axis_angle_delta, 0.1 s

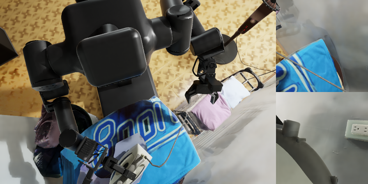R 454 -69 195, 69 73 0, 17 -17 -97, 25. L 256 326 133, 78 -23 -59, -28 -96 0, 107. Camera 270 11 938, -20 6 -98, 27 96 0

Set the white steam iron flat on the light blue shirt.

right position: 0.4 -2.3 -0.6; rotation: 0.71 0.70 -0.05 7.8; gripper: 0.0
